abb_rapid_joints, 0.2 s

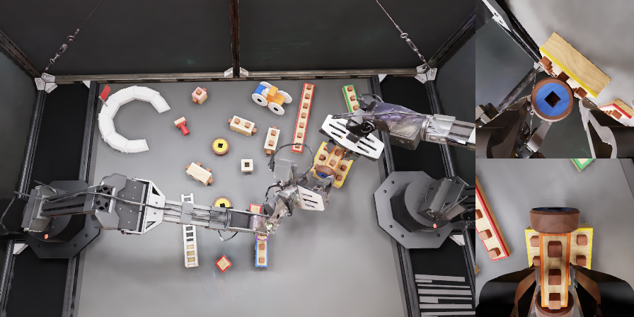R joints -35 -15 46 -2 57 87, 139 -262 81, 3 4 -100, -53 -85 -5, 31. L joints -5 51 -21 -89 -46 25, 80 -214 73, 63 -70 -33, 38 65 -66, 56. Camera -146 0 925, 31 0 -95, -3 -100 -1
T_ROB_R: MoveAbsJ [-35.3,-14.5,45.5,-1.6,56.8,86.9], vmax, fine, tool0;
T_ROB_R: g_MoveTo 30.9;
T_ROB_L: MoveAbsJ [-5.3,51.0,-20.5,-89.0,-46.5,24.7], vmax, fine, tool0;
T_ROB_L: g_MoveTo 56.2;

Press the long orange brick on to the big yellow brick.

T_ROB_R: MoveAbsJ [-35.5,-15.2,45.8,-2.2,57.5,86.8], vmax, fine, tool0;
T_ROB_R: g_MoveTo 0.0;
T_ROB_L: MoveAbsJ [-7.8,45.9,-14.5,-88.4,-48.0,22.5], vmax, fine, tool0;
